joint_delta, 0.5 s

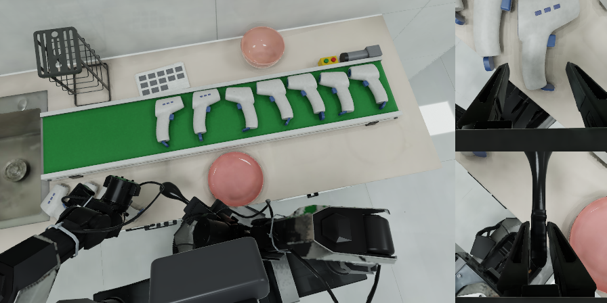R joints 73 109 -49 -13 -28 18, 190 31 116, 50 46 -74, 66 -75 -2, 15. L joints -33 96 -45 23 28 -72, 256 260 98, 30 27 -91, 67 -74 0, 59. Camera 148 -30 855, 24 -6 -97, -22 -97 0

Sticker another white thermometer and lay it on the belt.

R500500500500500500485 L509554586358497510501
